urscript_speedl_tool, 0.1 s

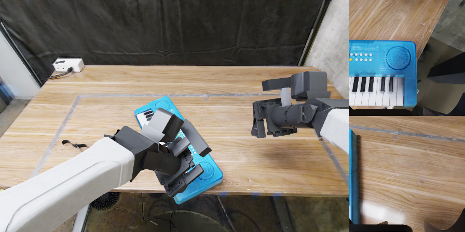R 270 476 388, -16 74 66, 98 3 20, 61. L 1 514 250, 50 83 24, 45 -2 -89, 59. Camera 621, -1 72 69, 100 1 0

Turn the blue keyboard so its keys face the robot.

speedl(in_tool([-0.062, 0.085, -0.082, -0.19, -0.10, 0.22]), a=5) # right
rq_move(46) # right
speedl(in_tool([0.000, 0.000, 0.000, 0.00, 0.00, 0.00]), a=5) # left
rq_move(53) # left
